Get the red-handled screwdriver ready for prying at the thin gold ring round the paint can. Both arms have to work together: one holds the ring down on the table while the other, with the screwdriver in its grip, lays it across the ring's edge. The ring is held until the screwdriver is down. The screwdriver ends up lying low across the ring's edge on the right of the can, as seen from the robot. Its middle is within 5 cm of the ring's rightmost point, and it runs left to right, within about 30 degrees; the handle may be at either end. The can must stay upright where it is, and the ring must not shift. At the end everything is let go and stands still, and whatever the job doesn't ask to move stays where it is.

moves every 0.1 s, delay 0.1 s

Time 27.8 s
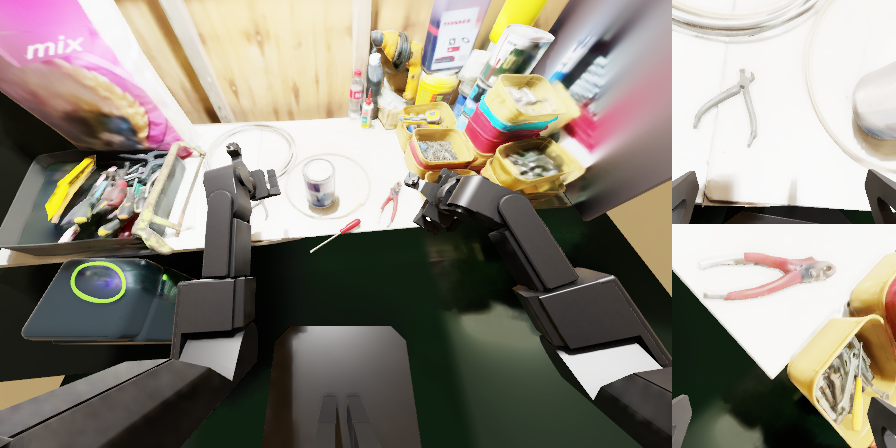C560 R562616334500585553549454574099e608590247 L447620346500585552597486522099e443605247

B519505500
B519505500
B520505500
B520505500
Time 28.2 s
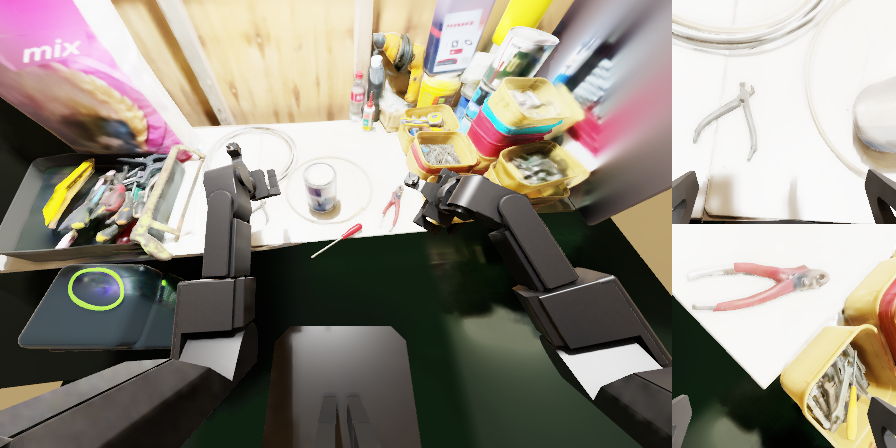C560 R562616334500585553549454574099e608590247 L447620346500585552597486522099e443605247

B520506500
B520506500
B520506500
B520505500
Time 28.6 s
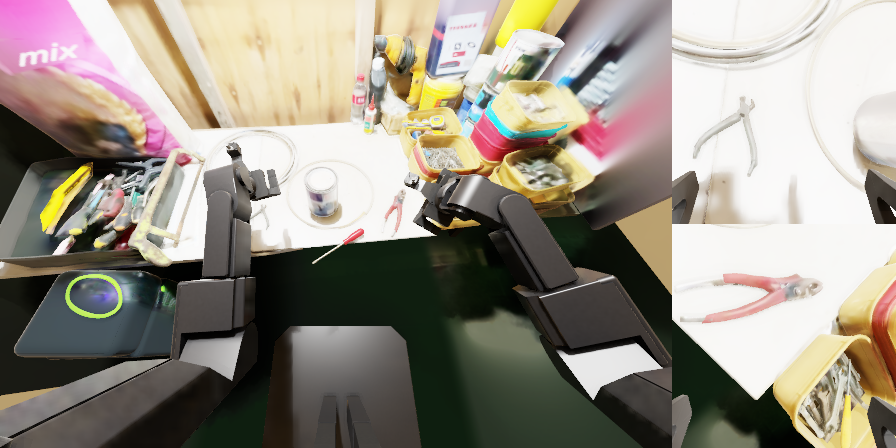C560 R562616334500585553549454574099e608590247 L447620346500585552597486522099e443605247

B520505500
B520505500
B520505500
B520505500
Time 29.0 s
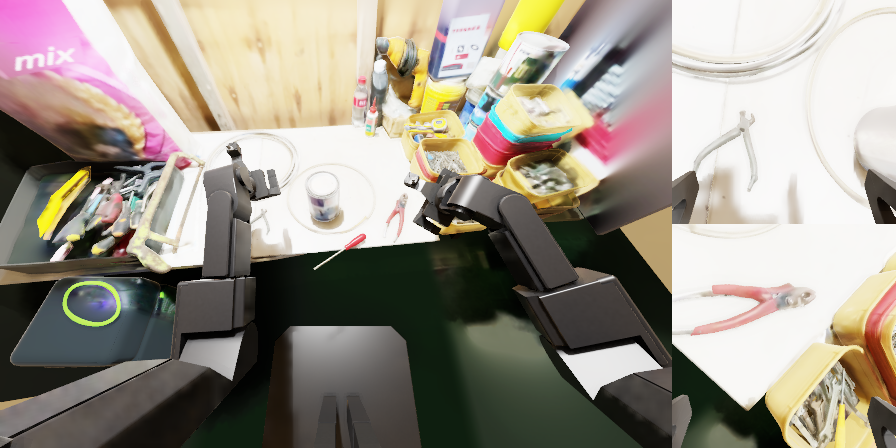C560 R562616334500585553549454574099e608590247 L447620346500585552597486522099e443605247

B520505500
B520505500
B520505500
B520505500
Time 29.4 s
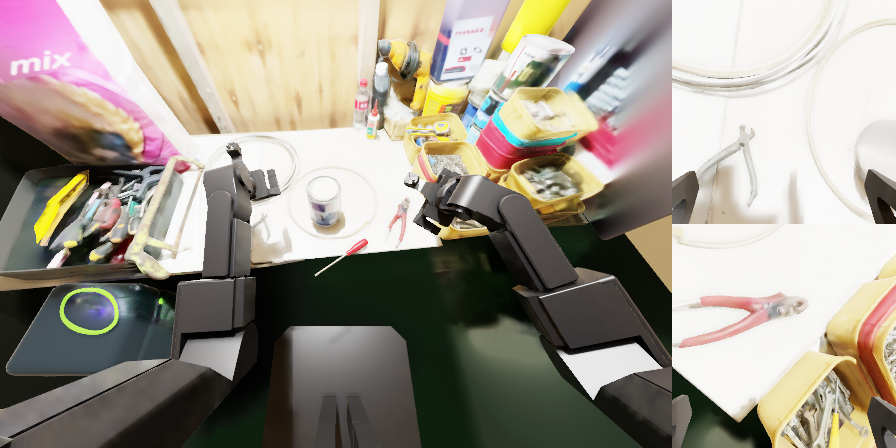C560 R562616334500585553549454574099e608590247 L447620346500585552597486522099e443605247

B519505500
B519505500
B519505500
B520505500
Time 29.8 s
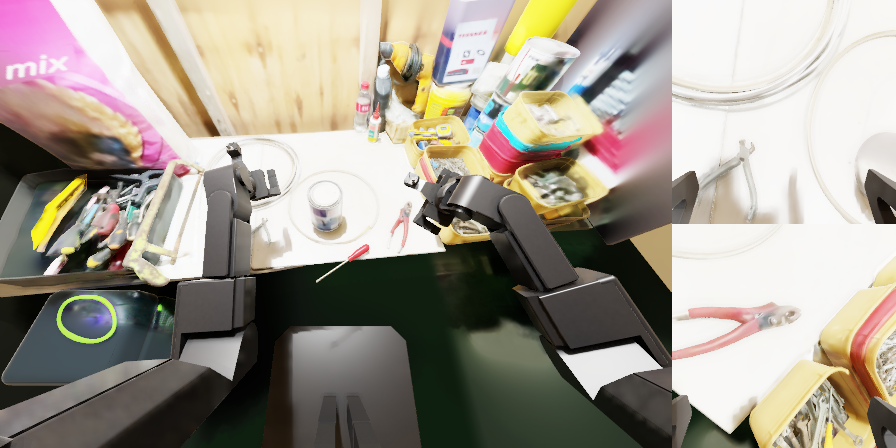C560 R562616334500585553549454574099e608590247 L447620346500585552597486522099e443605247

B520505500
B520505500
B520505500
B520506500
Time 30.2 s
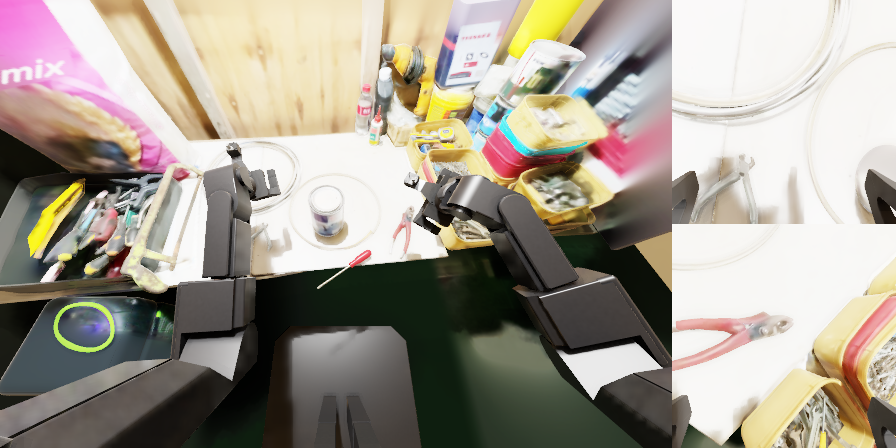C560 R562616334500585553549454574099e608590247 L447620346500585552597486522099e443605247

B520506500
B520506500
B520505500
B520505500
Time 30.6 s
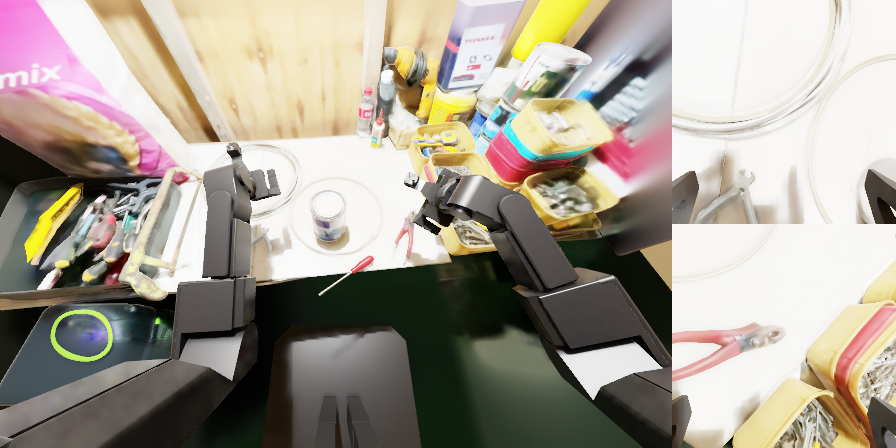C560 R562616334500585553549454574099e608590247 L447620346500585552597486522099e443605247

B520505500
B520505500
B520505500
B515504500
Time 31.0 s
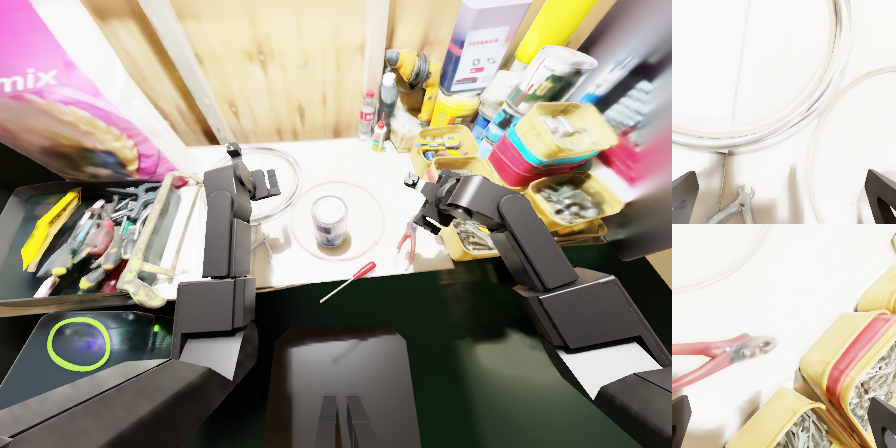C560 R562616334500585553549454574099e608590247 L447620346500585552597486522099e443605246

B510503500
B505502500
hold
hold
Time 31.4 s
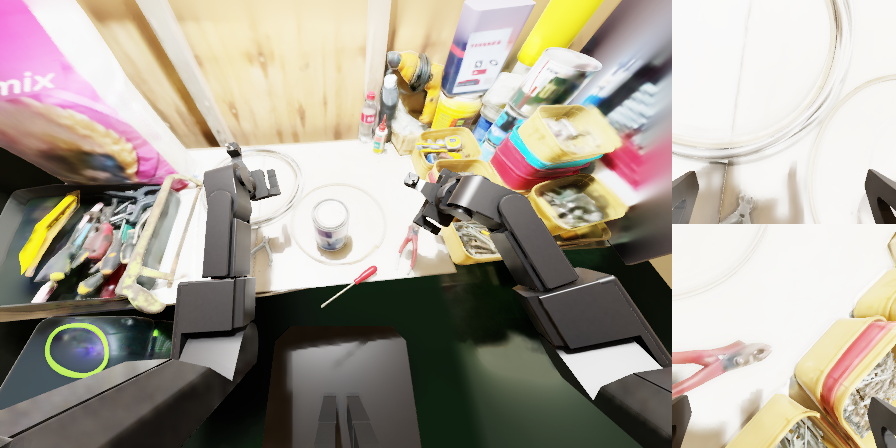C560 R562616334500585553549454574099e608590247 L447620346500585552597486522099e443605247

hold
R492505492498494497495 L504506501496498499491
R484511483496487494495 L507512502493495497491
R479514479495484493492 L512516505491495497485
R482512480495484492495 L519516506491496496490
R482511480495484493492 L520516505491495496485
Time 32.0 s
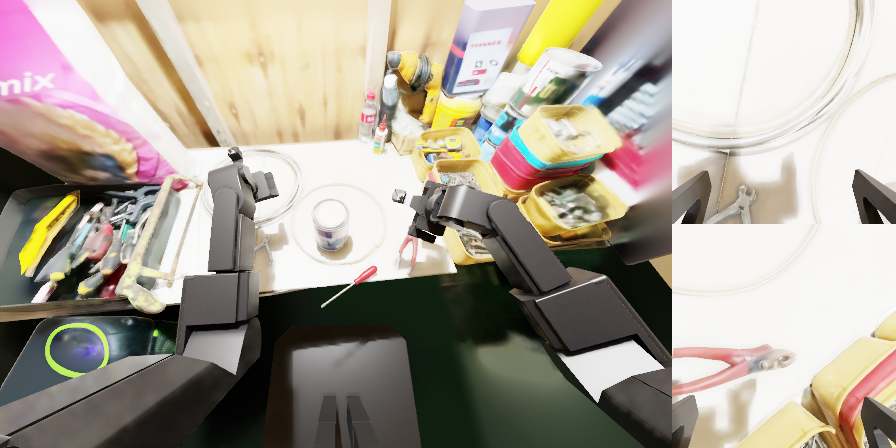C560 R554623326497589545529457586089e608590248 L447625346499591542594487531079e445605250

R481509482496484494495 L518517504491495496490e507495516
R482508484497483494492 L519516505491496496485e505494517
R481509483497483494494e503492514 L517516505491497497490
R482509483497484495491e502492514 L513516505491495498485
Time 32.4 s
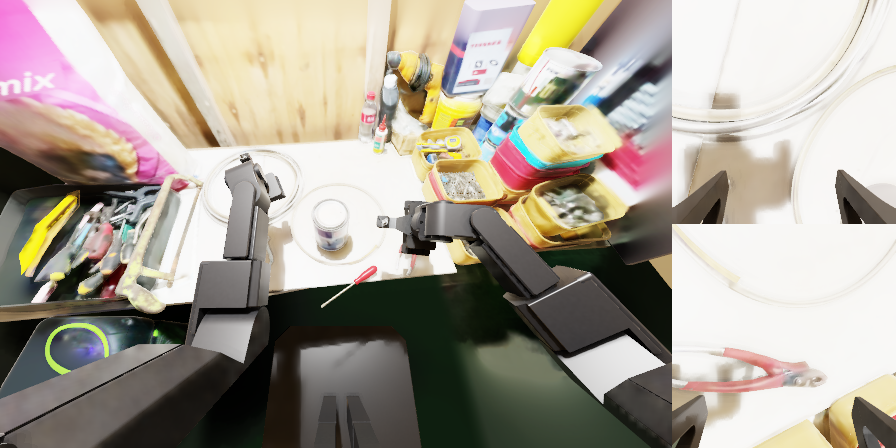C560 R546629318495592538505463593078e608589251 L451632346499595531590487541058e448603255

R483510483496483495495 L518517504491495497490
R483510484496483495492 L521516505491495497485
R481511484497483496495 L519516504491495498490e506491520
R481513484497483496492 L519516504491495498485e503490521
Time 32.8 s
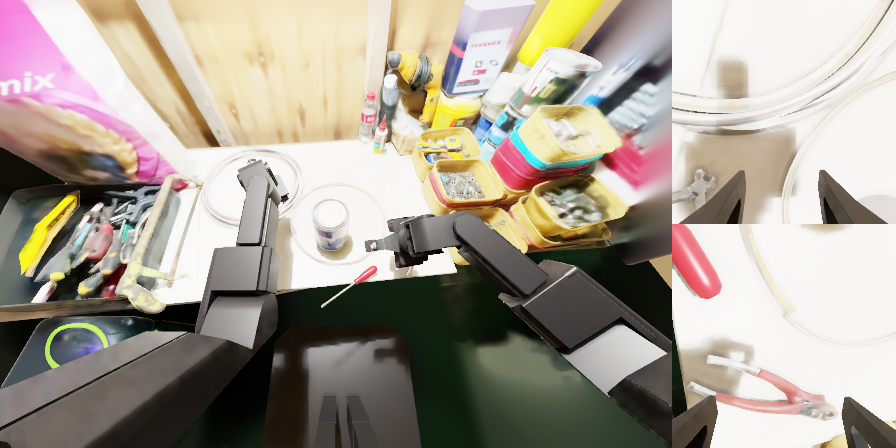C560 R540633310493595531479468592067e607588255 L455639347500598520585490552037e451601261

R478514483496483497494 L517516504491497499490
R485507492498490498500 L509510503494498499500
R488505494498492498495 L511508503494498499490
R488507492498490498495 L514509502494497498490
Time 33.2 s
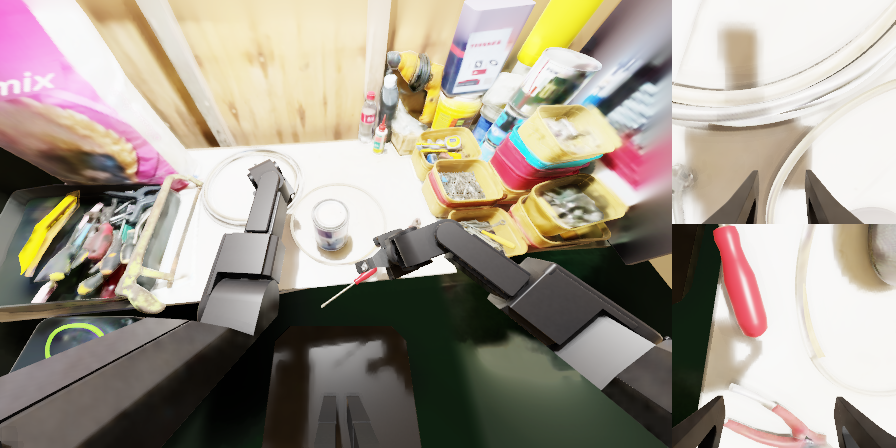C560 R534638303491596525462474588059e604588258 L457644347499599510582495556022e451599267

R486508492498490499500 L517508504494498498495
R490504496499494499500 L515504503497499498500e501493511
R494502499500495499494 L511504502497499499492e498493510
R493502498500494499494 L506503502497500501492
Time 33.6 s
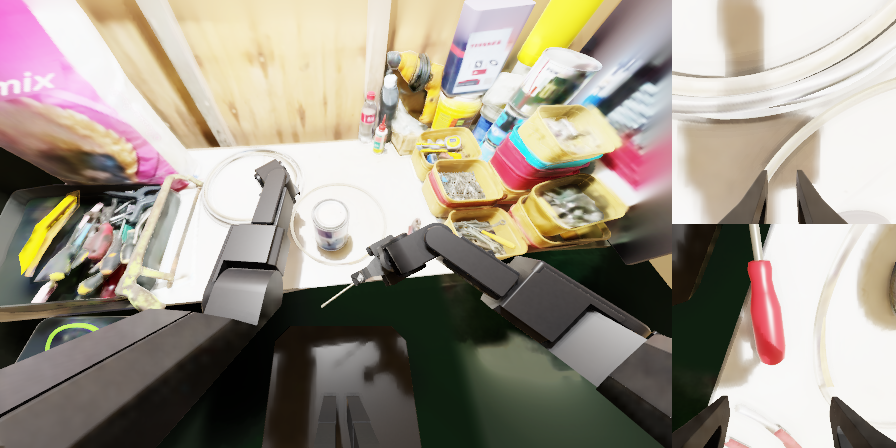C560 R530641300489597522452476584053e602589260 L463647347502600504581496559012e453597270

R493503497499495499500 L500502504497499502500
R492503498499495499500 L501501504498499501500
R494502499500495499500 L503502503498499501500
R493502499500496500500 L505502502498499500500e497493509
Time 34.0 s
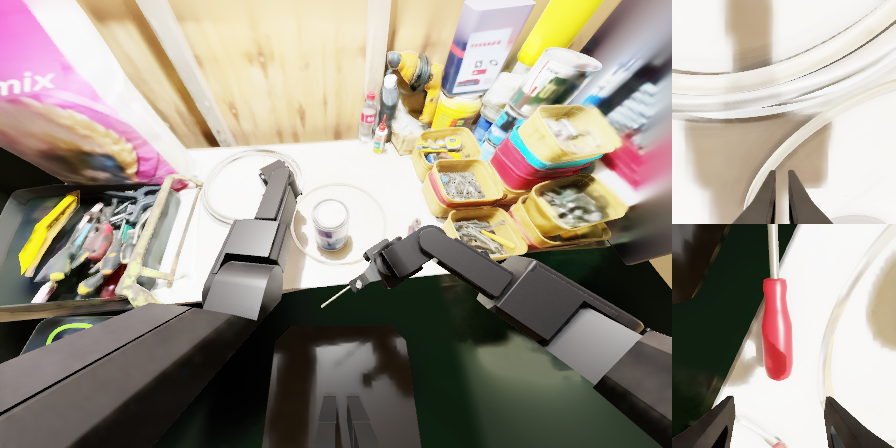C560 R528642298489598519446478581050e601588262 L462649348500600501579499561007e453595273

R494502499500496499500e498494511 L506502502498499500500e495492510
R494501500500497499500e498493512 L501500503
R498499502 L496498504
R500499502 L497498503
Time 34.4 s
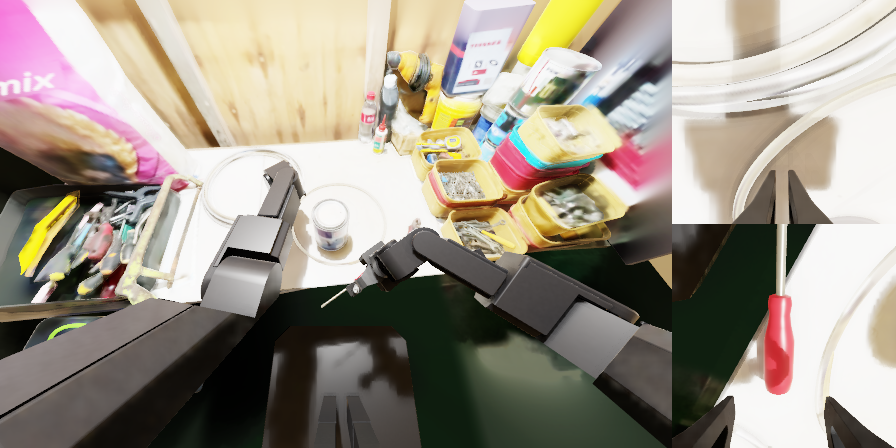C560 R526643297489598519442478579050e601588264 L464650348501600499579500562007e452594275

L498497503
R500499502 L499497503
R501499502 L498497503
R501499502 L499497502
R501499502 L499498501
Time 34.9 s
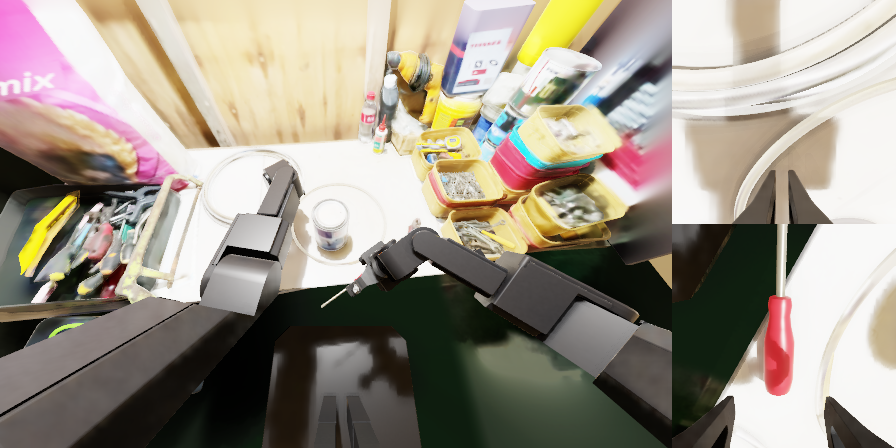C560 R526643297489598518442478579050e601587265 L464650348501600499579500562007e452594275

hold
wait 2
R499505499 L500503500
R498512498 L500508499
R500516498 L501511497
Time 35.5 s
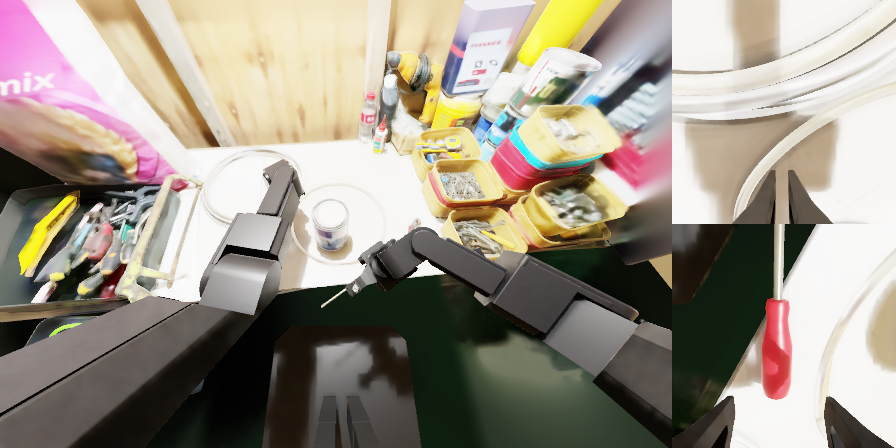C560 R526645297488598519442478579050e600587265 L463651349500600500579500562007e452594275

R498515496 L502511496
R497513496 L504510495
R496512497499500501500 L505509494e497499500
R497510497 L506508493e496499499
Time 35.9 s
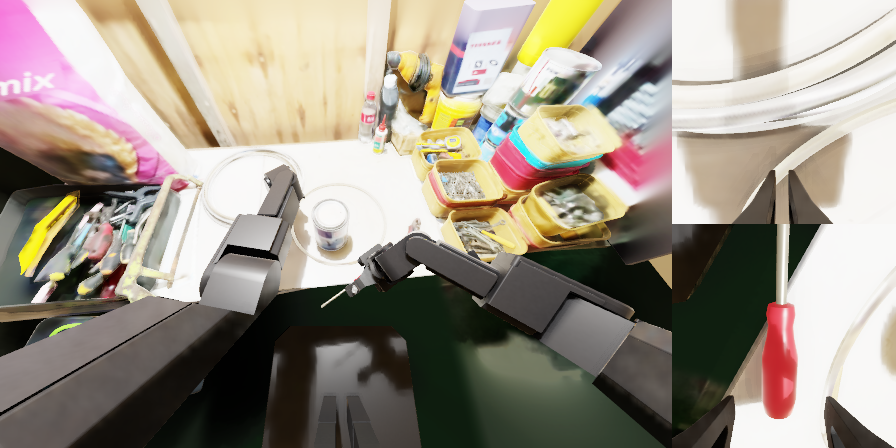C560 R525650298487598518443478579050e600588265 L464655348503600500578498563007e451594276

R498509497 L497507493
R497506497 L496505493
R497506497 L499505493
R497507498 L500506492
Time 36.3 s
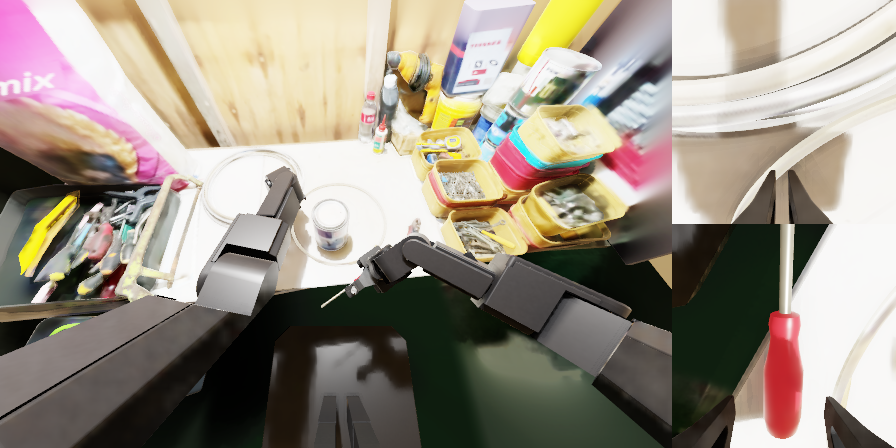C560 R525653298487598518443478579050e599588265 L464655348501600500579499562007e450593276

R498505498 L500507491
R497505498 L500509489e494501496
R496506499 L501510488e493501495
R497505499 L496507490
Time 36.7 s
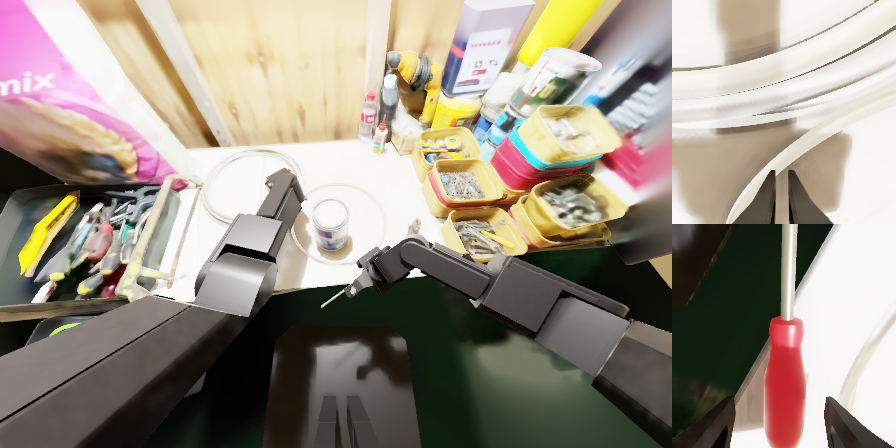C560 R525655298487598517443479579050e599588266 L464656347501600500578499562007e449593276

R498502499 L499505492
R498500500 L502504493
R498499500 L502504493
R498499500 L502504493
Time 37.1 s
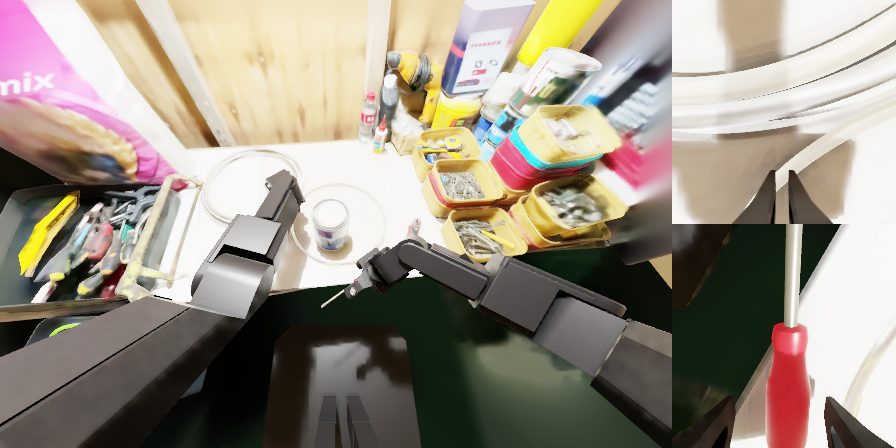C560 R525656298488598517443479579050e598588266 L463657347500600500578500562007e448593275

R498499499 L502504493
L501504494
L501504494
L501503495
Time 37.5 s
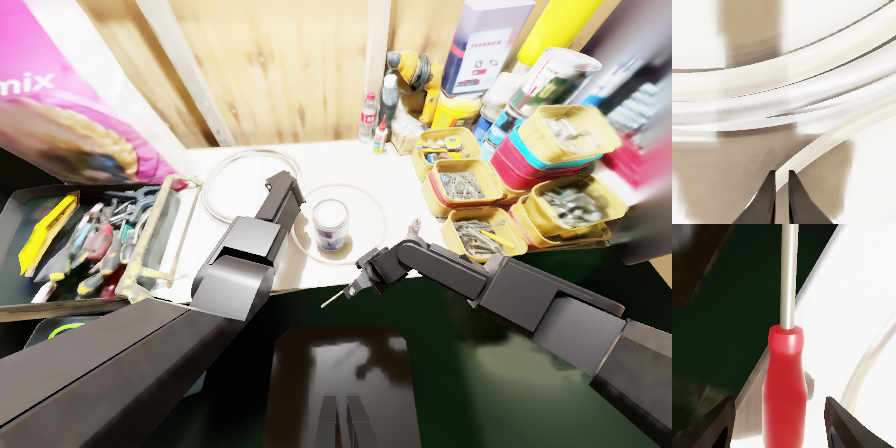C560 R525656298488598518443478579050e598588266 L464657346501600501579499562007e448594275

L501503496
L501503496
L501503496
L501503496
L501502496
L501502496
L500502497
L500502497
L500502496
L500502496
L500502497
R499499500500500500460 L501502497
R499499500500500500460 L500502497
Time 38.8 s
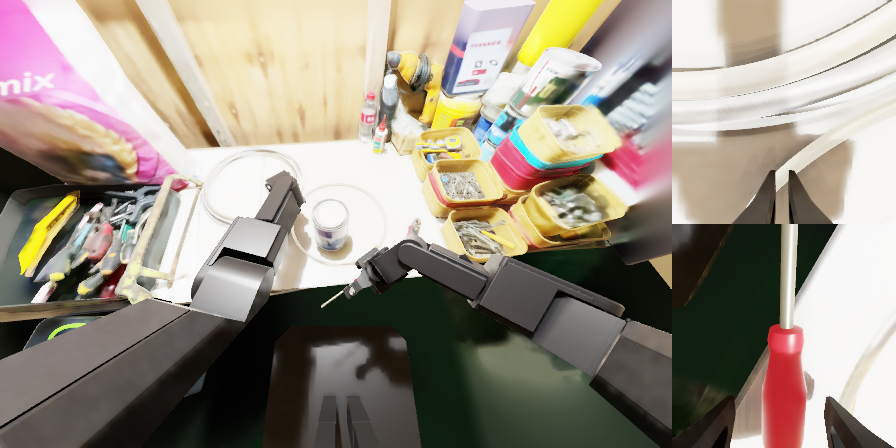C560 R525656298488598518443478579035e598588266 L464657346501600501579499562007e448594275

R500499500500500500465 L500502497
R501499500500500500478 L500502497
R501499500500500499478 L500502497
R501499500500500499478 L500502497
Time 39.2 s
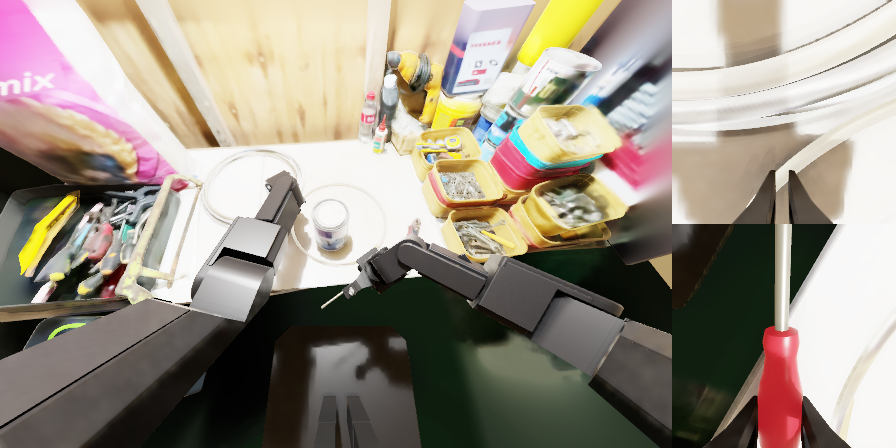C560 R524656298488598518443478579022e598589266 L464657346501600501579499562007e448594275

L500502497
L500502497
R498489502 L500502497
R496478504 L500502497
R497470511501502502490 L500502497
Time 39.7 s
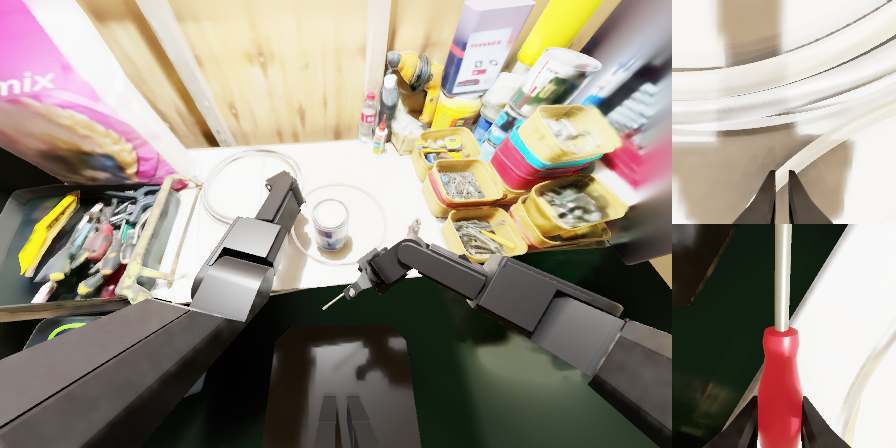C560 R525654297491598516442482579022e598588266 L464657346501600501579499562007e448594275

R498464517502503503490 L499502497
R514473523502506502490 L500502497
R526483528503509501490 L500502497
R537489527502510499490 L500502497
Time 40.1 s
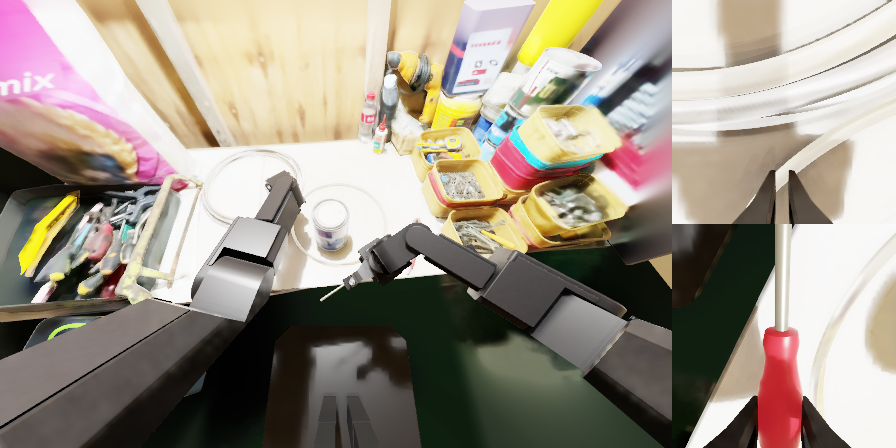C560 R527646302488598517448480583022e600587266 L464657346501600501579499562007e448594275

R541493527501511499490 L500502497
R538493528501511500490 L500502497
R539495527501511499490 L500502497
R529496519501508498490 L499502497
